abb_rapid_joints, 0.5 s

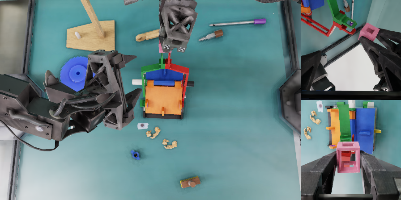R joints -21 16 -13 20 81 -19, 106 -18 232, -27 27 -92, 96 -4 -29, 25. L joints -19 -3 17 52 66 152, 17 53 268, 60 -47 -64, 76 9 64, 70. Camera -156 -7 792, 22 4 -97, 0 -100 -5
T_ROB_R: MoveAbsJ [-20.9,16.0,-13.4,20.2,81.5,-19.1], vmax, fine, tool0;
T_ROB_R: g_MoveTo 24.9;
T_ROB_L: MoveAbsJ [-18.6,-3.2,17.3,51.7,65.7,152.0], vmax, fine, tool0;
T_ROB_L: g_MoveTo 69.9;

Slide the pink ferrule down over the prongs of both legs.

T_ROB_R: MoveAbsJ [-20.1,15.7,-11.4,20.0,79.8,-19.3], vmax, fine, tool0;
T_ROB_R: g_MoveTo 0.0;
T_ROB_L: g_MoveTo 69.7;
